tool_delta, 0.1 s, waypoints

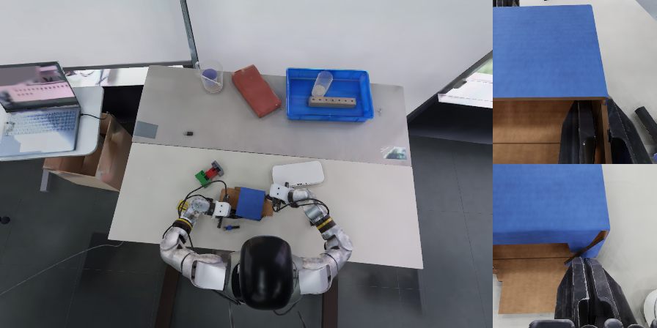R 98 1059 223, -70 69 15, 21 0 98, 0. L -9 1058 149, 92 34 -17, -19 1 -98, 3. Camera 1084, 1 95 32, 100 -1 0

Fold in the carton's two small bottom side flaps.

R494488492502501499500 L500500500500500500497
